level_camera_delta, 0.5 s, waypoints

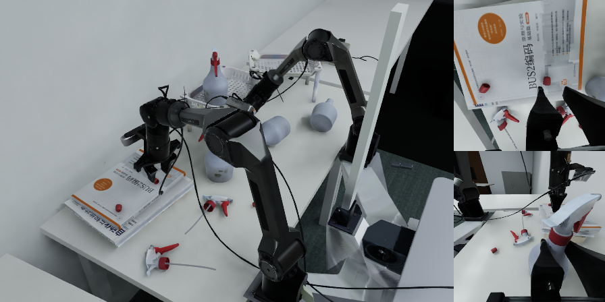R -19 709 948, -56 28 -78, -82 -5 56, 32. L -189 715 815, -14 98 11, 69 2 72, 38. Camera 834, 0 62 79, 100 0 0

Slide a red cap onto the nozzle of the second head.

R500502501501501499468 L490488505506496503499
